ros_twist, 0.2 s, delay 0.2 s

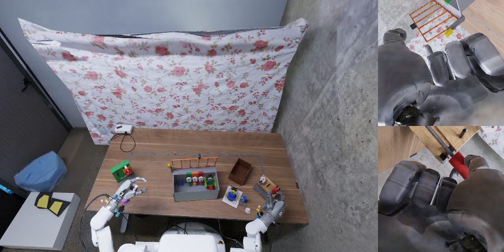R 403 -507 161, 94 -8 -33, 8 100 0, 18, tips -49 -147 232, -48 -174 232, -22 -137 133, -3 -139 130, 16 -145 125. L 360 254 302, 10 -96 -25, 97 15 -19, 40, tips -78 138 222, -77 188 222, -35 144 124, -15 144 123, 4 153 118. Camera -81 -19 1332, 65 3 -76, 3 -100 -2

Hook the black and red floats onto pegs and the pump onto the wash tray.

right_twist: {linear: {x: 0.025, y: -0.025, z: 0.000}, angular: {x: 0.00, y: 0.00, z: 0.00}}
right_gripper: {position: 0.000}
right_thumb: {thumb_x: 0.000, thumb_y: 0.000, thumb_z: 0.000}
right_index: {index_x: 0.000, index_y: 0.000, index_z: 0.000}
right_middle: {middle_x: 0.000, middle_y: 0.000, middle_z: 0.000}
right_ring: {ring_x: 0.000, ring_y: 0.000, ring_z: 0.000}
right_little: {little_x: 0.000, little_y: 0.000, little_z: 0.000}
left_twist: {linear: {x: 0.000, y: 0.000, z: 0.000}, angular: {x: 0.00, y: 0.00, z: 0.00}}
left_gripper: {position: 0.041}
left_thumb: {thumb_x: 0.000, thumb_y: 0.000, thumb_z: 0.000}
left_index: {index_x: 0.000, index_y: 0.000, index_z: 0.000}
left_middle: {middle_x: 0.000, middle_y: 0.000, middle_z: 0.000}
left_ring: {ring_x: 0.000, ring_y: 0.000, ring_z: 0.000}
left_little: {little_x: 0.000, little_y: 0.000, little_z: 0.000}
